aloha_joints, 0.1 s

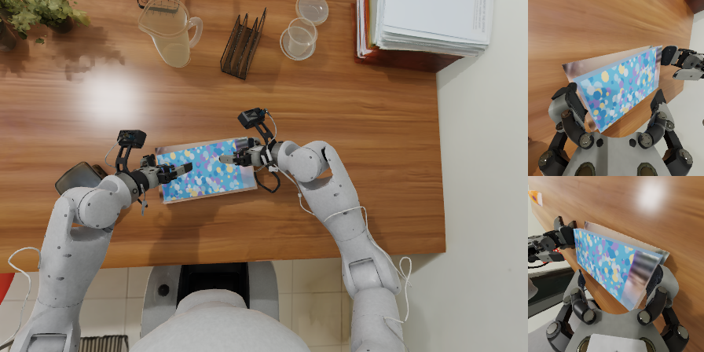R joints -53 -63 52 -89 -17 5 66, 441 -27 114, 16 70 -69, 43 -68 -59, 113. L joints 88 -70 -82 -113 34 14 -62, 400 134 114, 47 -55 -69, -7 -80 59, 114. Camera 303 16 921, 9 -16 -98, 3 -99 16
[1.529, -1.215, -1.427, -1.969, 0.595, 0.247, -1.080, 0.94, -0.921, -1.094, 0.916, -1.555, -0.305, 0.087, 1.145, 0.94]

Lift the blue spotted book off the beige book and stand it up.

[1.562, -1.210, -1.431, -2.060, 0.604, 0.250, -1.069, 0.91, -0.952, -1.069, 0.937, -1.657, -0.295, 0.089, 1.131, 0.91]
